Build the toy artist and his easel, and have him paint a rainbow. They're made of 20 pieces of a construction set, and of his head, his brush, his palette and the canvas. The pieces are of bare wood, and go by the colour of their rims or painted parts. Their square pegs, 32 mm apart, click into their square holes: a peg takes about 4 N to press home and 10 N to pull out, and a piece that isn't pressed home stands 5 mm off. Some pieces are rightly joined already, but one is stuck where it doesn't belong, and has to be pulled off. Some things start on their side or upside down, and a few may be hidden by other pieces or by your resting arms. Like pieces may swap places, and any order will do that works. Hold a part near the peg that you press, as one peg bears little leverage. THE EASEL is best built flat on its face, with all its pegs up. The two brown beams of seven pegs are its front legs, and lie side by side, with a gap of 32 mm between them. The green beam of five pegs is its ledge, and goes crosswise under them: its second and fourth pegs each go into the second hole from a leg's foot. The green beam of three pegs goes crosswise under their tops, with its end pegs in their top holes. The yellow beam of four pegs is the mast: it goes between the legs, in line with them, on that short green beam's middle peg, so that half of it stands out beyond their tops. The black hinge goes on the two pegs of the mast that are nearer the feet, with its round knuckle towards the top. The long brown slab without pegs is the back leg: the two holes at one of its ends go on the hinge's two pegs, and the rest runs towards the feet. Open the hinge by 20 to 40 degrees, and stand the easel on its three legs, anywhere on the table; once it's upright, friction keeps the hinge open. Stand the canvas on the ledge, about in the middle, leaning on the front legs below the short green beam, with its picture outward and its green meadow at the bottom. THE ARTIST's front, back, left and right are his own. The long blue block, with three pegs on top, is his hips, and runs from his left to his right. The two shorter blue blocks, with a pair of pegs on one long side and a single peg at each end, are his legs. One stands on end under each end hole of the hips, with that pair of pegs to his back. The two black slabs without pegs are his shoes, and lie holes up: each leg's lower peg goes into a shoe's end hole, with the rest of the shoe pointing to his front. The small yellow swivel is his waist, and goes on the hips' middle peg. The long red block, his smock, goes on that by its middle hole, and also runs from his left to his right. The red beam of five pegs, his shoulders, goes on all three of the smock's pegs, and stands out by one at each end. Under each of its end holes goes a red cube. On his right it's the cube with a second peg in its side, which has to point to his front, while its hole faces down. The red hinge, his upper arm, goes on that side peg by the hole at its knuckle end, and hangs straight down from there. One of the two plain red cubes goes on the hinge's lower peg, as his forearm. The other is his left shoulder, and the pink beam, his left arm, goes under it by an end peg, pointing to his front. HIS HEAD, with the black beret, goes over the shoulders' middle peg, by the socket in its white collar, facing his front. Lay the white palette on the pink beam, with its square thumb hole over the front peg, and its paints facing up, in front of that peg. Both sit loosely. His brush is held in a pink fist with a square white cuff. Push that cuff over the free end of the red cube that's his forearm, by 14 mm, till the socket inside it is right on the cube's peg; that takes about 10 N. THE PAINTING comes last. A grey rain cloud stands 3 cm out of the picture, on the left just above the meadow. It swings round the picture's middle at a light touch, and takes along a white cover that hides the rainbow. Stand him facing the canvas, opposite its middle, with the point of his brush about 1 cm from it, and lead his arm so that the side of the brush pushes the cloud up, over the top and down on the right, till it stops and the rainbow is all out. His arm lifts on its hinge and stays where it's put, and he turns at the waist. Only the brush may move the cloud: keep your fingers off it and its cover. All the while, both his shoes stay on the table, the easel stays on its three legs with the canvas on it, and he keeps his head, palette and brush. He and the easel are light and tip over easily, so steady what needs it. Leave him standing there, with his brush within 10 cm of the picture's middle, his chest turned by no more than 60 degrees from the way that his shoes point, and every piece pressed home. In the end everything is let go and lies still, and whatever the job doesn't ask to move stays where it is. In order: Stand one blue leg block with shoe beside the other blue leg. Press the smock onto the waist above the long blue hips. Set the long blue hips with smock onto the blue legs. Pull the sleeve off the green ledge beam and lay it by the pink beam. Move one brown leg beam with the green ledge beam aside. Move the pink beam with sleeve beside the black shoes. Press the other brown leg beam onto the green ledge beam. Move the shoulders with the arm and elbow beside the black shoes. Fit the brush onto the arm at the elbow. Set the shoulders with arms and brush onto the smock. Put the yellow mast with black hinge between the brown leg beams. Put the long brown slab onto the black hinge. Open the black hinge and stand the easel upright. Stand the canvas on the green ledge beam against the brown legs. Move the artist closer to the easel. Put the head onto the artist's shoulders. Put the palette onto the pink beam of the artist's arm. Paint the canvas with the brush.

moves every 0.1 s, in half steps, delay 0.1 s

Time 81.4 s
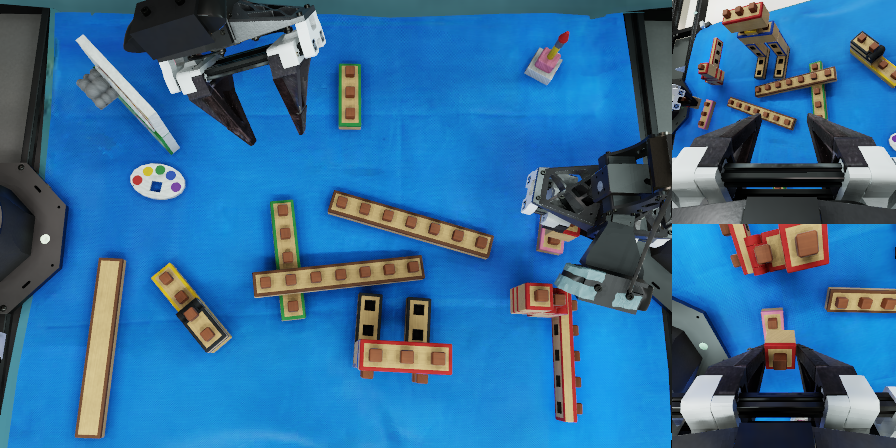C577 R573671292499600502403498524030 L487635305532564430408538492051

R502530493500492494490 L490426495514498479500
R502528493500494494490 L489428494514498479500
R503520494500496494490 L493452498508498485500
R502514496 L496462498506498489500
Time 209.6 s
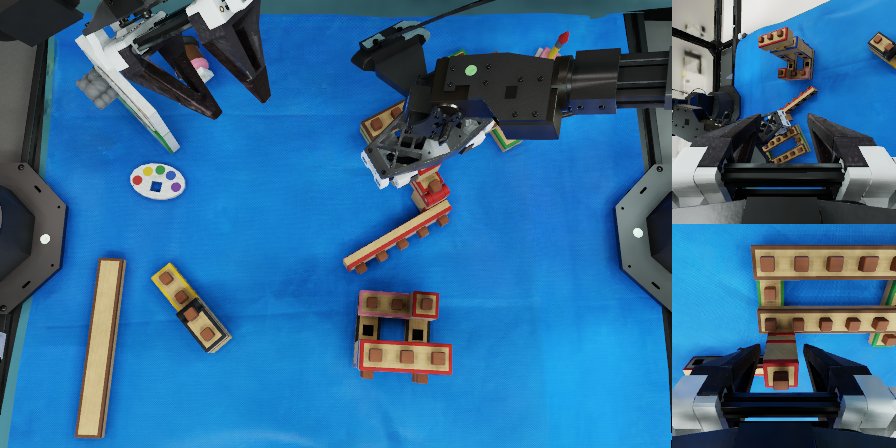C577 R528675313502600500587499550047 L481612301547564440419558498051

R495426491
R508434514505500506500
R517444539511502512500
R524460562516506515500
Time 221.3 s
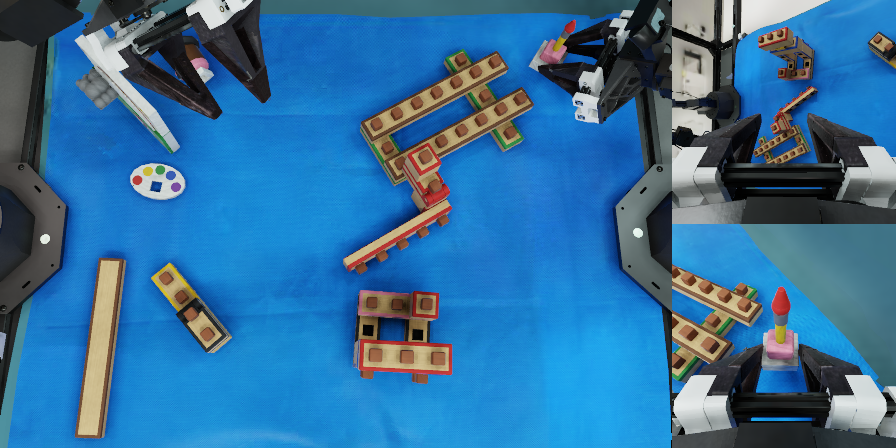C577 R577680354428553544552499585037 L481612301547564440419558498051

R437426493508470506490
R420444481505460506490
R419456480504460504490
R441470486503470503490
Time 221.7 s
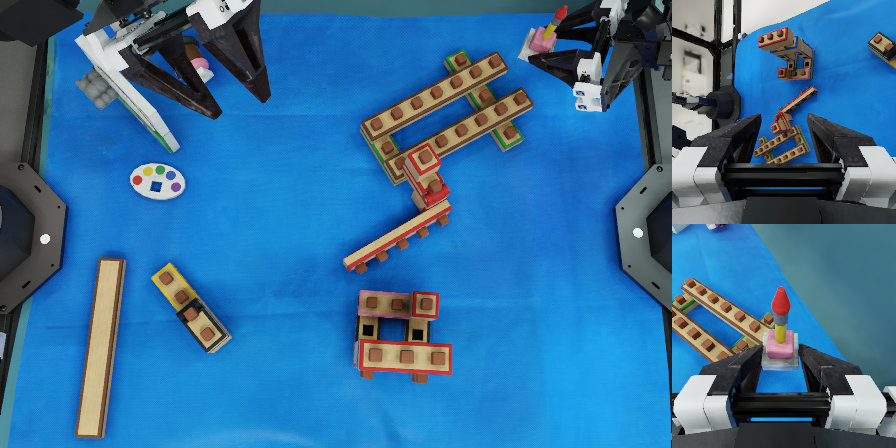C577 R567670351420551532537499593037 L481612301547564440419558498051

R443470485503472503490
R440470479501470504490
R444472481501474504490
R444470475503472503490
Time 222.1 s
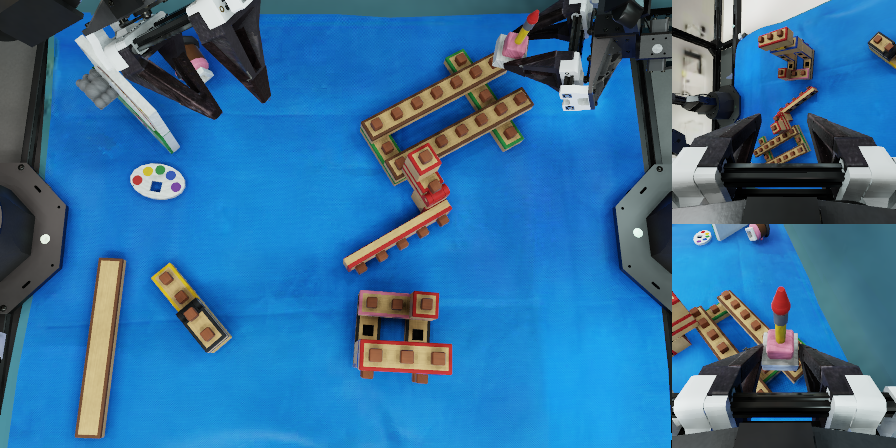C577 R557665347414549517519499598037 L481612301547564440419558498051

R442470469501468501490
R449472474501472501490
R449472468501472501490
R446470462501470501490
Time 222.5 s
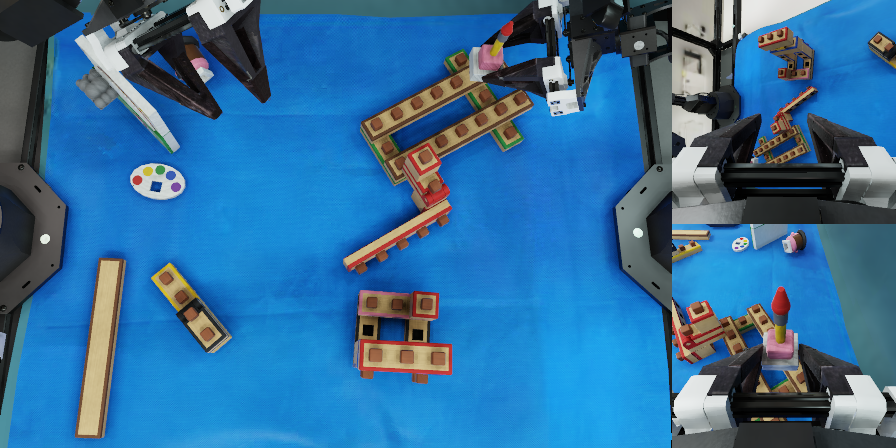C577 R549661341413549501500499600037 L481612301547564440419558498051

R453474467501474501490
R453474461503472500490
R451470456501470499490
R456474461501474499490
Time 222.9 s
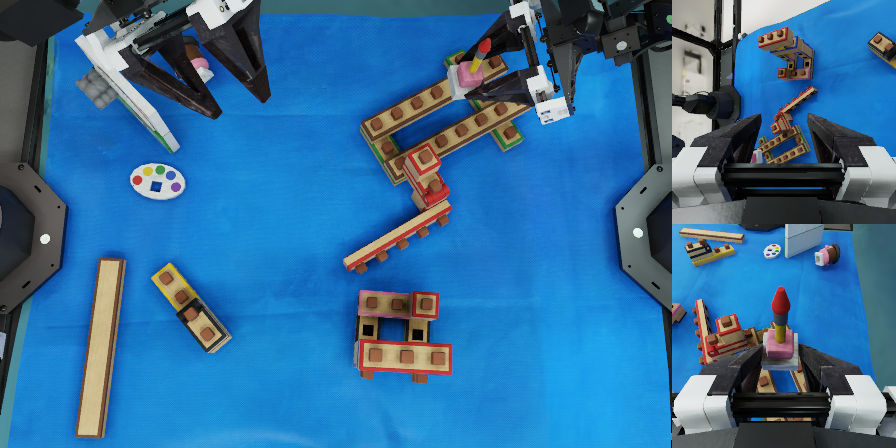C577 R541658333414549485482499598037 L481612301547564440419558498051

R458474457501472499490
R458472454503472497490
R463474457501474499490
R466482460503478500490
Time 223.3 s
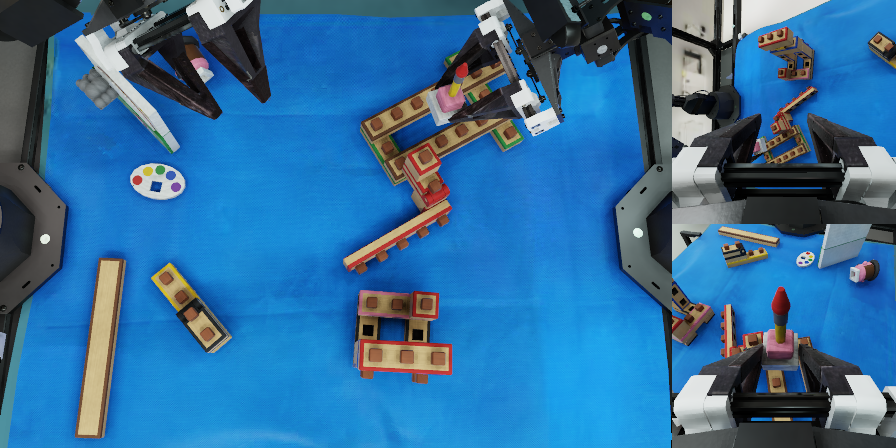C577 R535655323420551470465500594037 L481612301547564440419558498051

R470488468503482500490
R475490476501488499490
R482500484501492501490
R485508492501496501490
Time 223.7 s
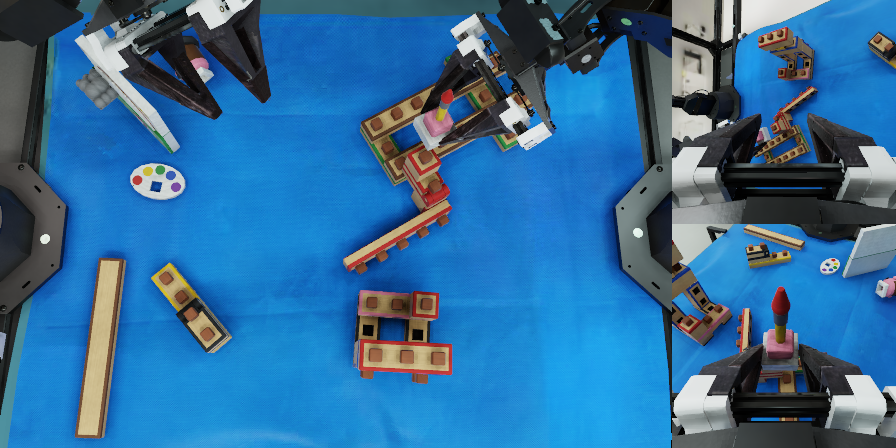C577 R531654317425553461454500589037 L481612301547564440419558498051

R487510495500498503490
R489510497500498503490
R490506498
R493506498
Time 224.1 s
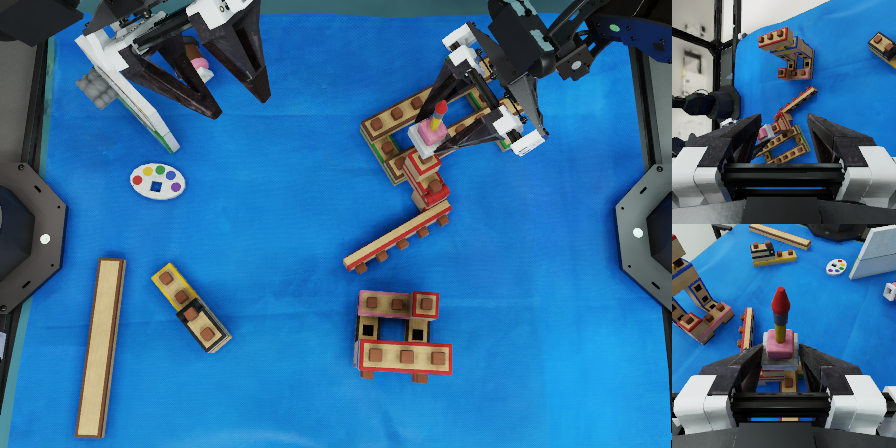C577 R530657315425553459451499587037 L481612301547564440419558498051

R493508495
R495510494500500500490
R495512494
R494506497
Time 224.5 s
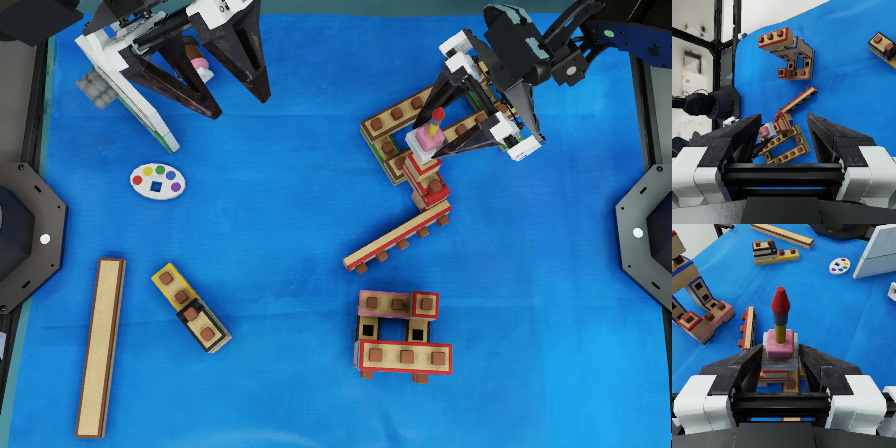C577 R530658314426553458450499587037 L481612301547564440419558498051

R496502501
R496498504
R496498504
R496498504
R496498504
R496498504
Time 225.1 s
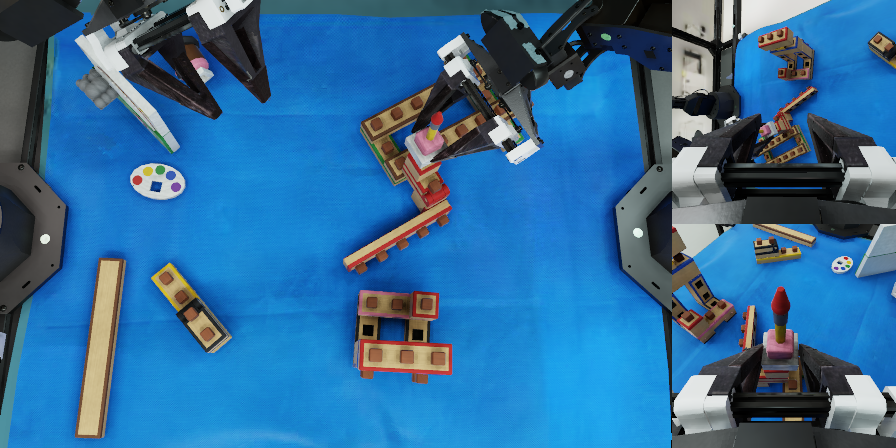C577 R529659314426553458450499587037 L481612301547564440419558498051

R497498503
R497498503
hold
hold
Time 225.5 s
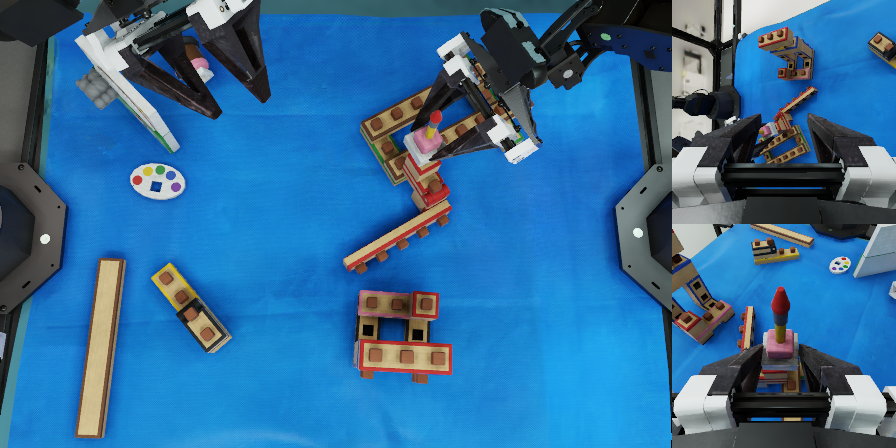C577 R529659314426553459451499587037 L481612301547564440419558498051

R503502497500496503490
R507504493501494504490
R509512495500494503490
R506514497
R504512499
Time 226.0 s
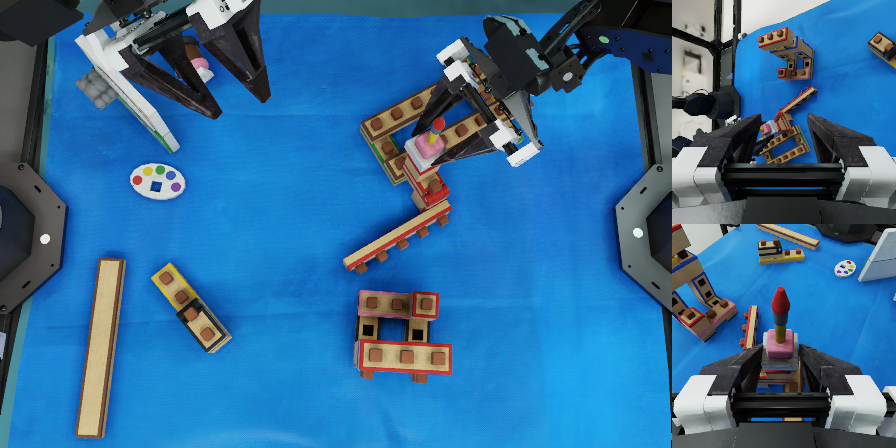C577 R530660313426552456448497585037 L481612301547564440419558498051

R503512503
R503516506
R503510503
R501504499
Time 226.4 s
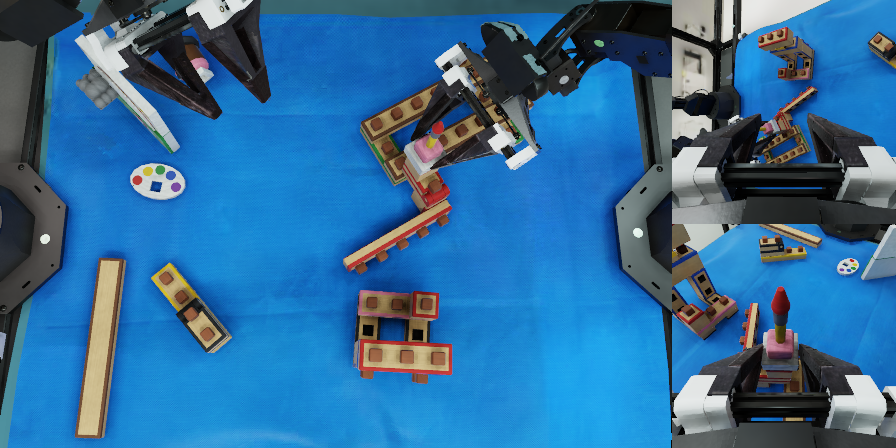C577 R530662312427551456447497585037 L481612301547564440419558498051

hold
hold
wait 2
R500504500
R501510501497500497490
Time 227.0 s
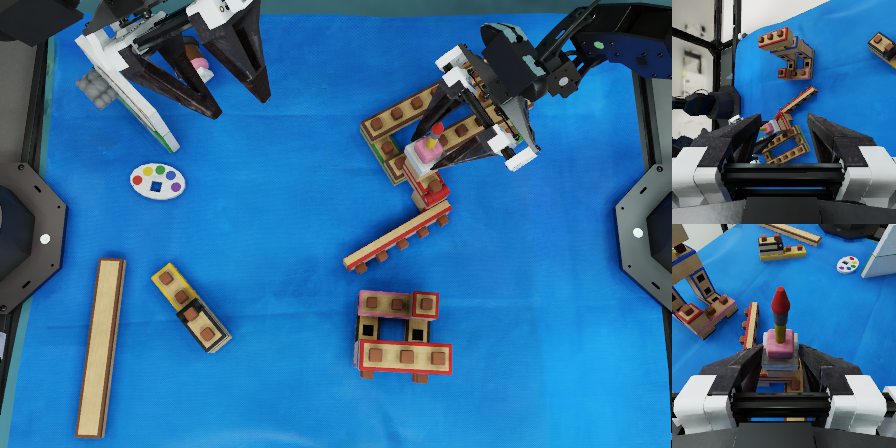C577 R530663312426551456448498585037 L481612301547564440419558498051

R501512501
R501514499
R500510503
R501510501
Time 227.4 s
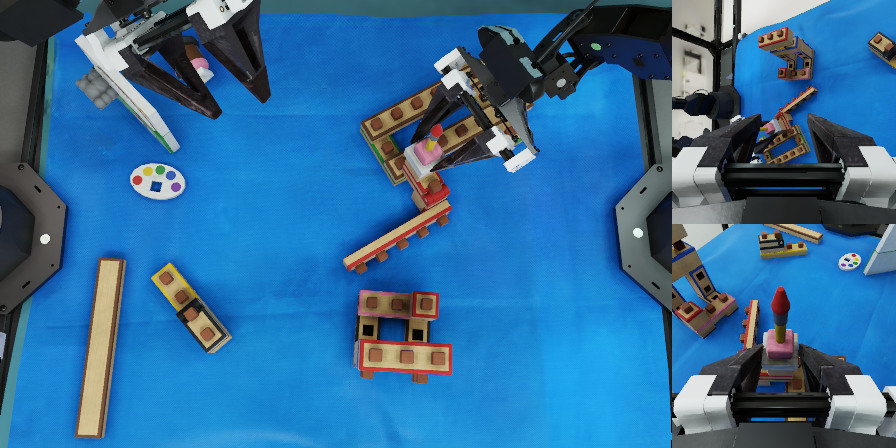C577 R530664312427552456448499585037 L481612301547564440419558498051

R501510501
R501510501
R500506500
R501504499
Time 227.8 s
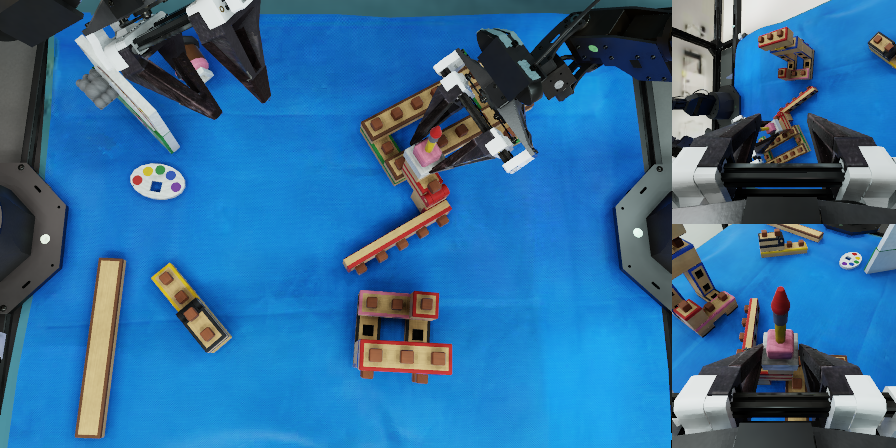C577 R530665312427552456448499585037 L481612301547564440419558498051

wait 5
R504510502
R507520505501502499490
R513532502500502494490
R518542499500500489490
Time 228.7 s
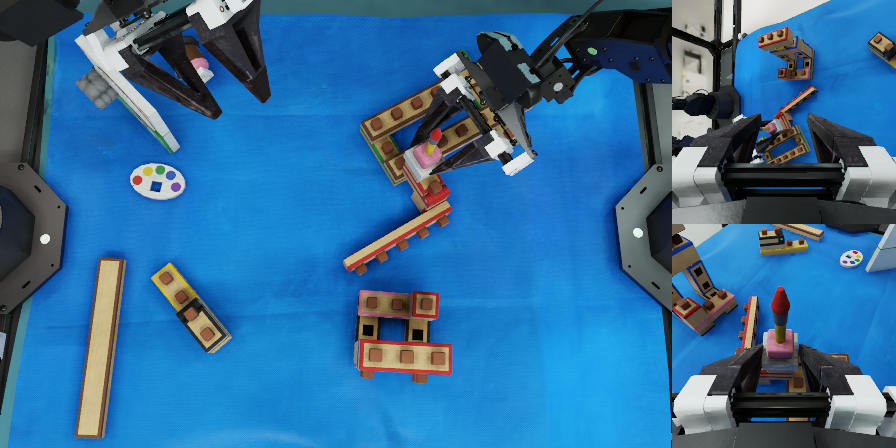C577 R530667312427551456448499585037 L481612301547564440419558498051

R521546497501500486490
R520546495502498487490
R520544498500500489490
R519544496499500487490
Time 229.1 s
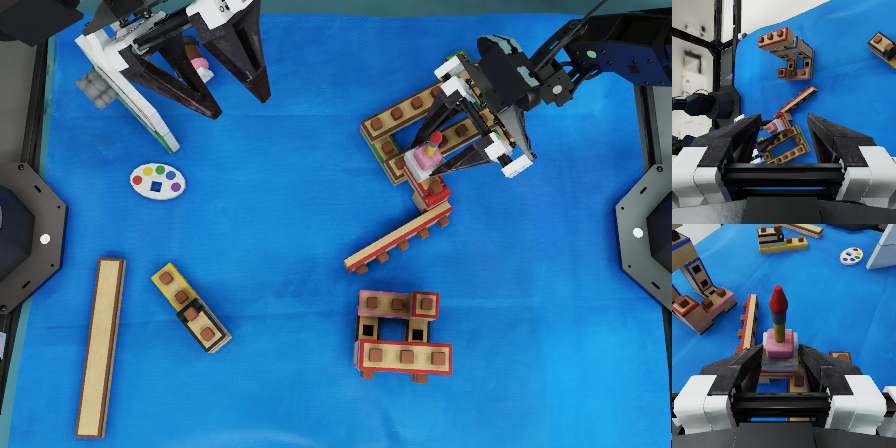C577 R530668312426552456448499586037 L481612301547564440419558498051

R506512503502498496490
R490478509504498507490
R493486507503498506490
R496494501501498501490
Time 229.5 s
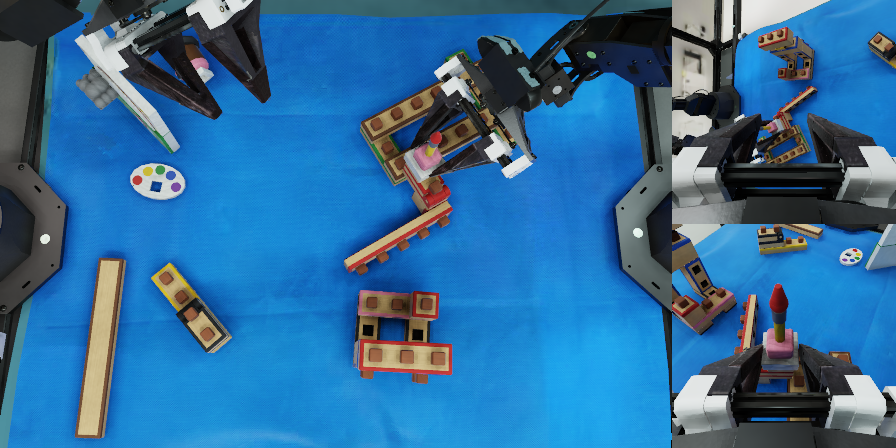C577 R530668312426551456448499586037 L481612301547564440419558498051

R497496503501498501518
R497498503501498501518
R496496504501498501515
R496496504
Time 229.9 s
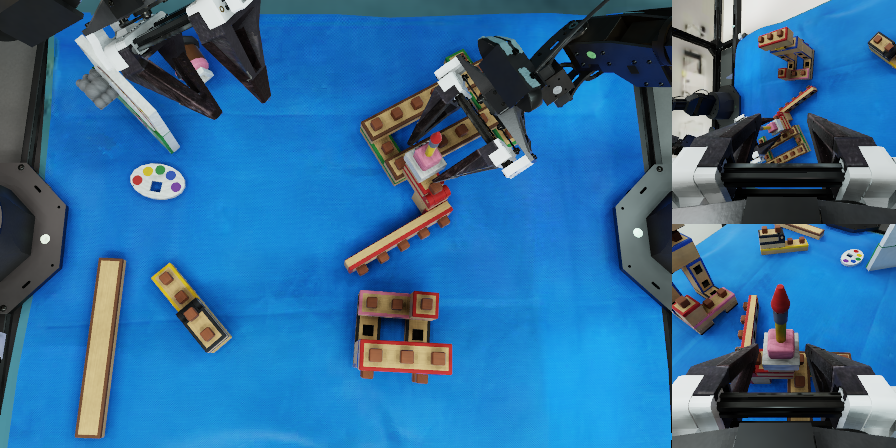C577 R530668312426551456448499585053 L481612301547564440419558498051

R496494504
R494494505
R494494505
R494494505
R494494505
R494494505
R494494505
R494494505
R494494505
R494494505
R494494505
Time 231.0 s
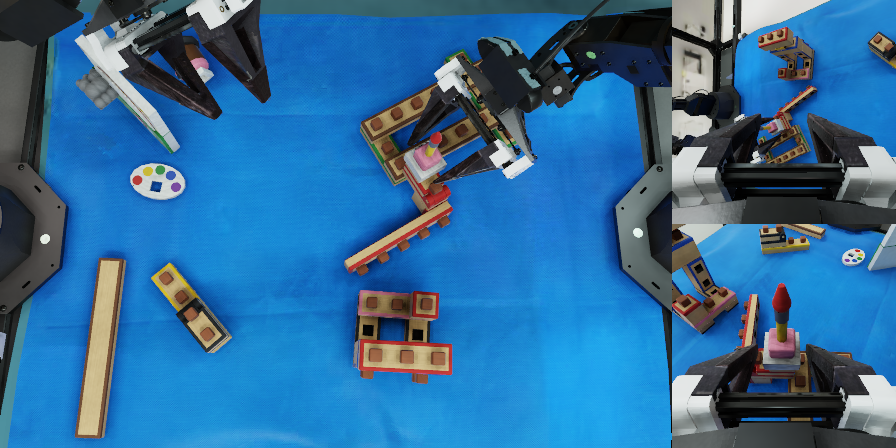C577 R531668312427551455447498585053 L481612301547564440419558498051

R497498503
R497496503
R497496503
R496496504
R496496504
R496496504
R497496503
R497496503
R497496503
R497496503
R500500506 L519508494493494498507
R501506507501502499500 L537518487486488499507
R509498510 L562518481482480495500
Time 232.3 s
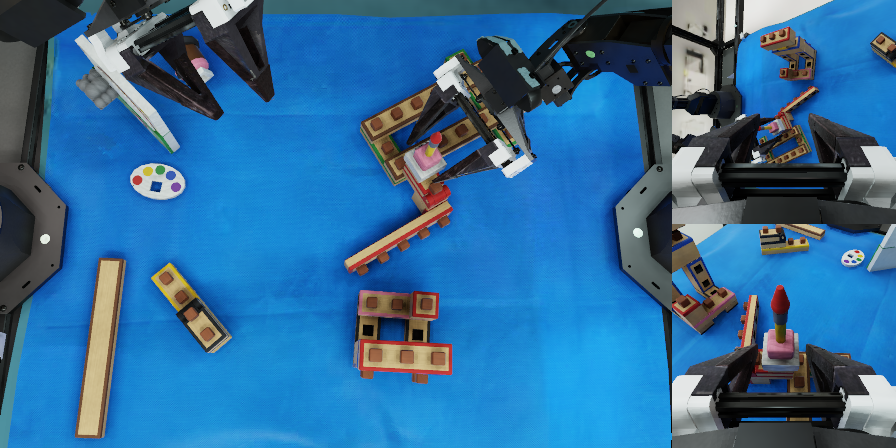C577 R530668312427551455447498585053 L483612301549563440419559496056

R518488511500500500500 L577510475479476492500
R515486508 L554506482486482494500
R525480518 L556504484485480492500
R536476521 L563502486479474492500
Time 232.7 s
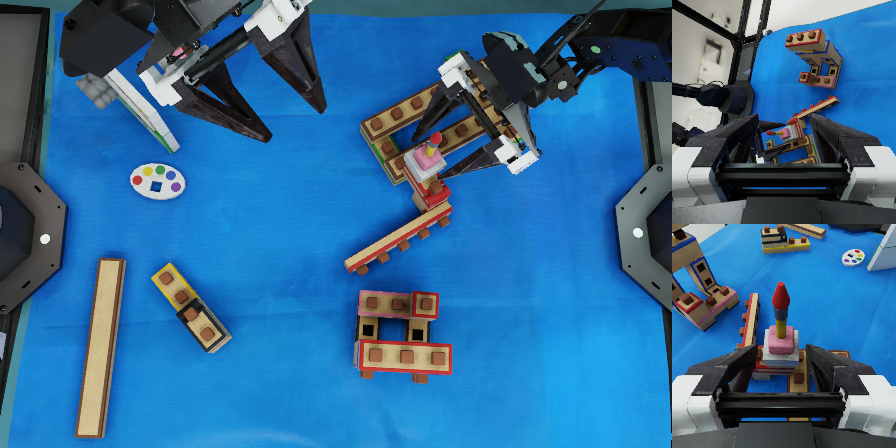C577 R532667313427551455446498584053 L494613298559555441423561480058

R545466537501502501500 L574504486476470492500
R546460544501502504500 L574504483475470493500
R555458545 L567506487476470495500
R562460546 L561508490476470495500
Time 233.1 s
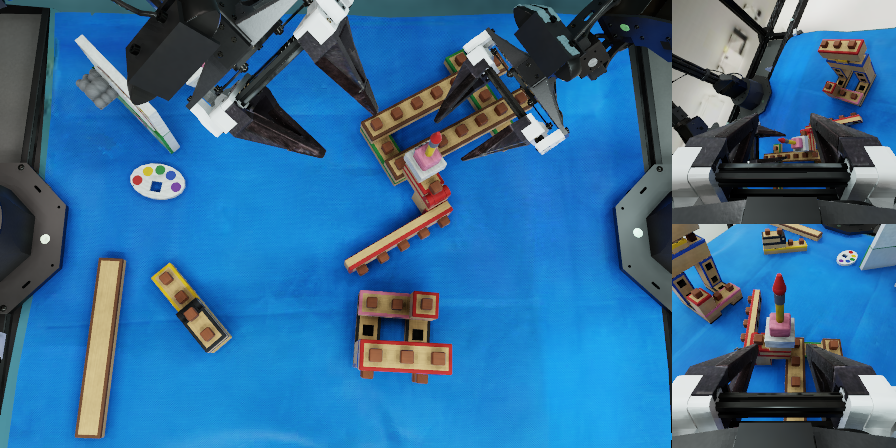C577 R539662318427551455447498585053 L506613297571544446432560459058

R548466537501500501500 L543508493482478498500
R547470536 L540508496482476498500
R551470535501500499500 L544510498480472499500
R544474533 L550512498477468499500
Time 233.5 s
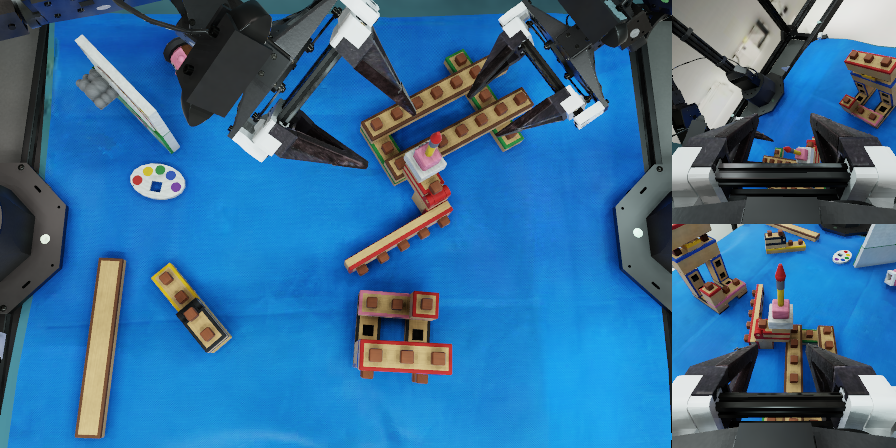C577 R549657323427550454446499584053 L514613296580537453441556442058

R534480525 L548514499476466500500
R516488515 L542514502476466500500
R508492509 L539518504476466500500
R502492509 L535522506477466502500
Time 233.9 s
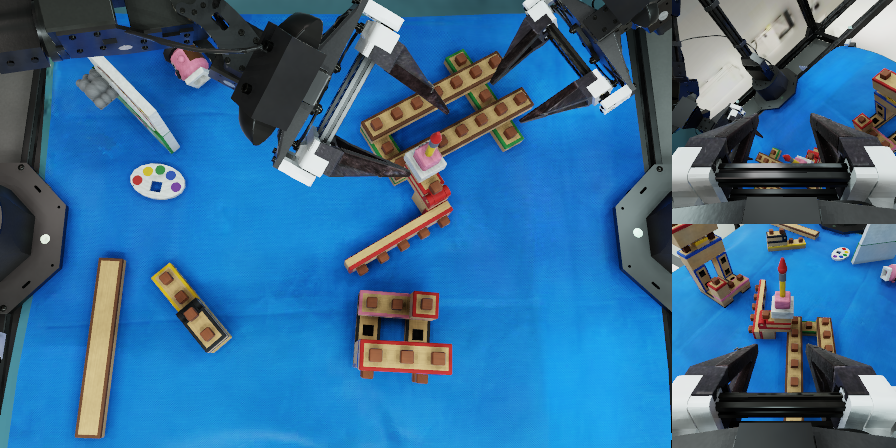C577 R554654326427551454446499584053 L523616297589531466455546424058

R501492510 L531524507479466503500
R501494510 L527528508479466503500
R501494510 L522528509479466503500
R501494510 L517534509479466506500
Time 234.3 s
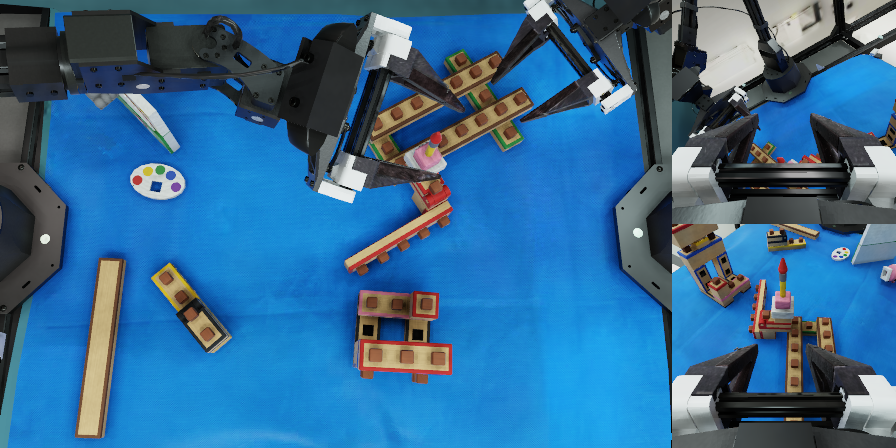C577 R554654326427551454446499584053 L529620299594529482472534410058

R501494510 L512534510481466506500
R501494510 L508540512483466508500
R501494510 L505544512484466509500
R501494510 L500544511484466509500
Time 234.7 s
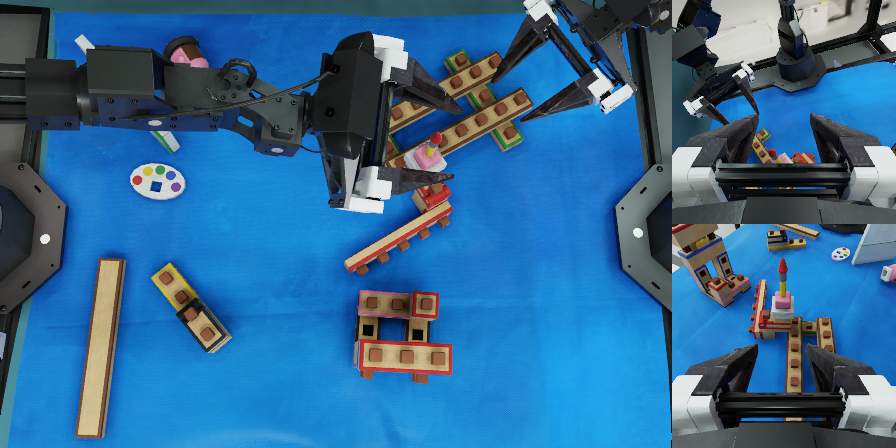C577 R554654326427551454446499584053 L531626302595532498491521403058

R501494510 L495546513485466511500
R501496510 L488552511487466512500
R501494510 L484552509487464512500
R501494510 L478556509488464514500
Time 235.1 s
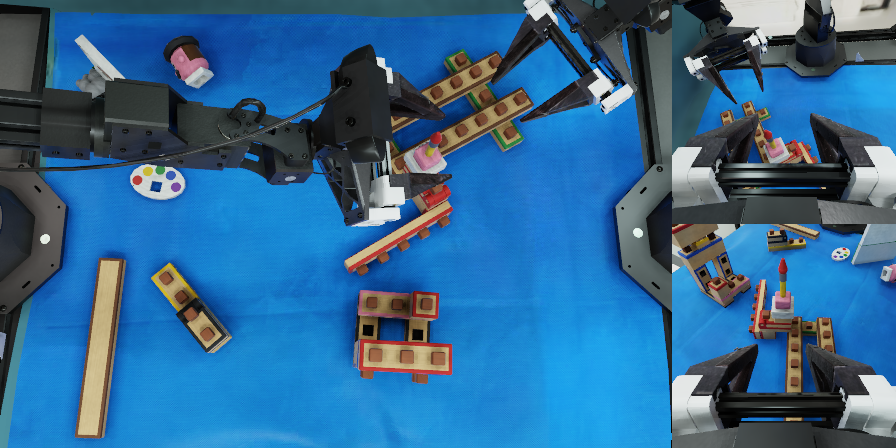C577 R554654326427551454446499584053 L530635305591538515512511401058

R501494510 L474560507491466514500
R501494510 L469560507491466514500
R501494510 L463560507492466515500
R501494510 L463560507495466513500
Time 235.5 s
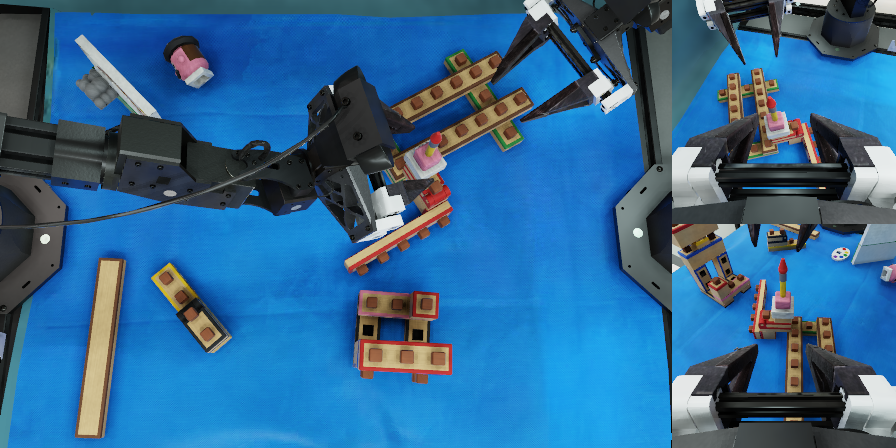C577 R554654326427551454446499584053 L525646307582548532534504406058

R501494510 L470558506497470511500
R501494510 L480542505500480508500
R501494510 L495532507503490503500
R501496507 L507526507504494499500
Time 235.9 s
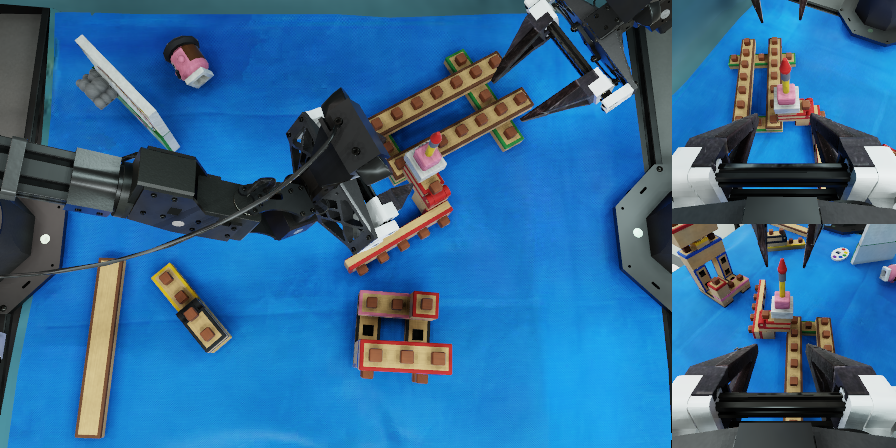C577 R554654327427551454446499584053 L520656308572554543550502413058

R500498506 L511522506504498496500
L511516503506500497500
L511510503506502497500
L508506503506502497500
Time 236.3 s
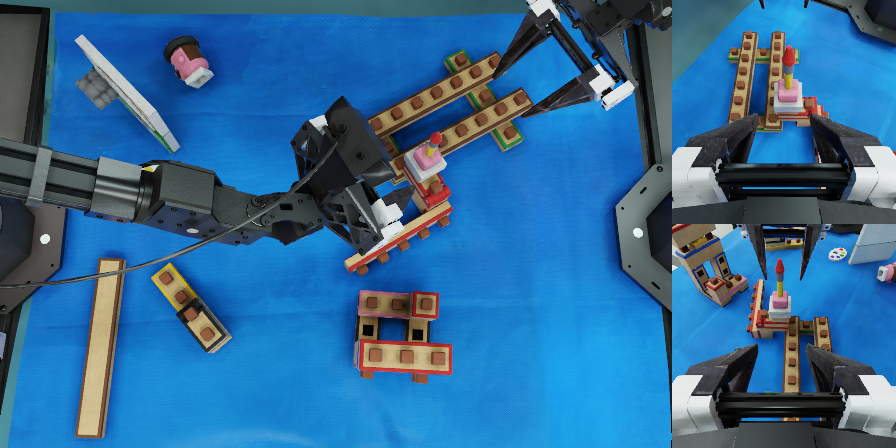C577 R554654327427551455447498585053 L522661309571554545553501415058

L511504500504502496500
L511502500504502496500
L514502501504504496500
L514496501504504496500
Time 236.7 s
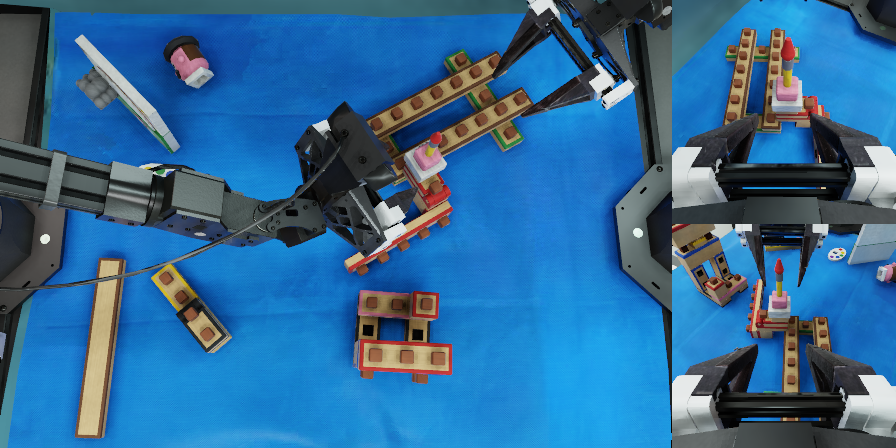C577 R554653327426551455447498585053 L523664309572553545553500415058

L510492502506504497500
L508484500506504497500
L507484502506502497500
L507484502
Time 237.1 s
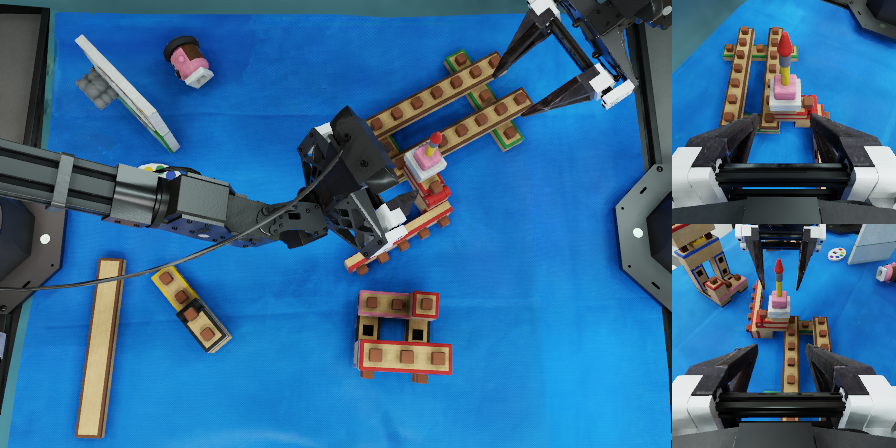C577 R554653327426551455447498585053 L523665309572553545553501415058

L507486502
L507484502
L507484502
L507484502
L507484502
L507482502
L507484502
L506484500
L507484502
L521490511504502496500
L533496518507502496500
L532498523507502496500
L529496525507502496500
L526494522506502495500
